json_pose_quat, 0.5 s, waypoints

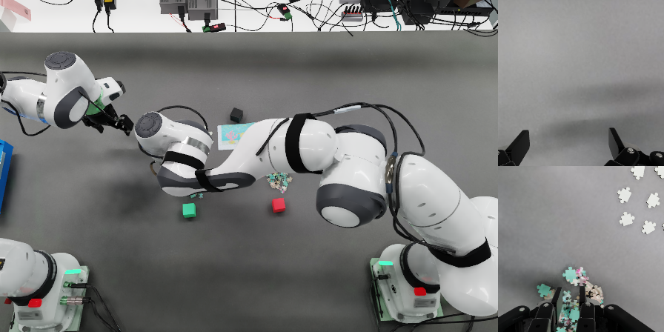R 320 161 44, 6 -7 -100, 52 -85 9, 23. L 459 396 83, 0 0 -100, -14 -99 0, 89. Camera -80 -29 1024, 40 -3 -92, -3 -100 2
{"right": {"position": [0.320, 0.161, 0.044], "rotation": [0.039, 0.962, 0.268, 0.018], "gripper": 0.023}, "left": {"position": [0.459, 0.396, 0.083], "rotation": [0.001, 0.998, -0.070, 0.000], "gripper": 0.089}}

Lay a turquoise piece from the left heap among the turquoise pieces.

{"right": {"position": [0.331, 0.169, 0.030], "rotation": [0.028, 0.957, 0.287, 0.007], "gripper": 0.024}, "left": {"rotation": [0.001, 0.998, -0.070, -0.001]}}
